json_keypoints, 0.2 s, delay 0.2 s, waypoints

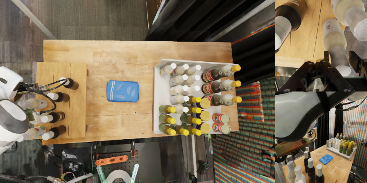R 533 361 238, 25 3 -97, -15 99 -1, 36. Camera 452 7 912, 8 -14 -99, -2 -99 14
{"arm": {"points": [503.0, 357.9, 354.5, 536.7, 333.3, 238.5, 528.3, 388.9, 237.9]}}

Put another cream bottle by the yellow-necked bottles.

{"arm": {"points": [500.6, 355.6, 355.3, 532.2, 349.1, 239.2, 529.4, 369.1, 239.1]}}
